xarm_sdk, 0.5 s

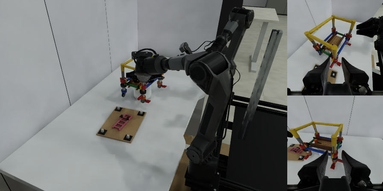R 268 -143 166, 93 15 -34, 16 -99 -1, 39. L 314 64 179, 31 -71 -64, -91 -40 0, 34. Camera -31 842 643, 34 -77 -55, -91 -41 0
right.set_servo_cartesian([267.9, -143.3, 166.0, -179.0, -70.4, 8.3])
right.set_gripper_position(335)
left.set_servo_cartesian([314.0, 63.9, 178.8, 179.6, -50.3, -65.9])
left.set_gripper_position(290)

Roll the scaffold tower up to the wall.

right.set_servo_cartesian([290.7, -136.4, 152.9, -179.2, -69.8, 5.8])
right.set_gripper_position(330)
left.set_servo_cartesian([323.3, 51.4, 165.0, 179.6, -49.8, -67.5])
left.set_gripper_position(298)
